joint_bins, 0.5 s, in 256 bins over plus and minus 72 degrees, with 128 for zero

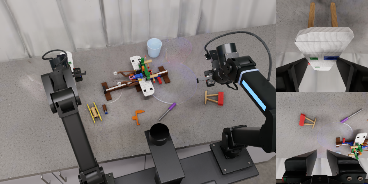R joints -5 64 45 -45 0 1, 257 -275 254, 41 -5 -91, 10 99 0, 24. L joints 6 133 81 3 5 6, 549 285 104, 64 -3 -77, 5 100 0, 56. Camera -237 174 1146, 50 -14 -85, -28 -96 0

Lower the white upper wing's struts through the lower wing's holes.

128 128 128 128 128 128 69 128 128 129 127 128 128 45
